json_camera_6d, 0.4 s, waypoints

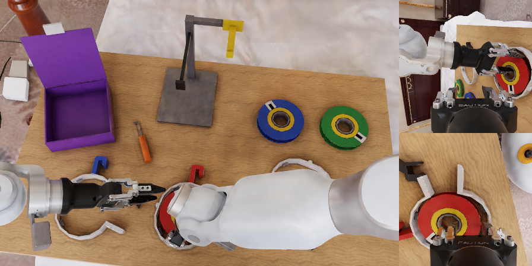R -55 230 953, -21 31 93, -46 81 -37, 50. L -89 126 815, 89 5 45, -43 44 79, 53. Camera 1072, 0 -44 -90
{"right": {"position": [-0.055, 0.230, 0.953], "rotation": [0.862, 0.506, 0.033, -0.459, 0.807, -0.372], "gripper": 0.050}, "left": {"position": [-0.089, 0.126, 0.815], "rotation": [0.160, 0.899, -0.408, -0.426, 0.436, 0.793], "gripper": 0.053}}

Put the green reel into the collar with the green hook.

{"right": {"position": [-0.036, 0.198, 0.921], "rotation": [0.825, 0.565, 0.005, -0.529, 0.776, -0.344], "gripper": 0.051}, "left": {"position": [-0.089, 0.126, 0.815], "rotation": [0.160, 0.899, -0.408, -0.426, 0.436, 0.793], "gripper": 0.054}}
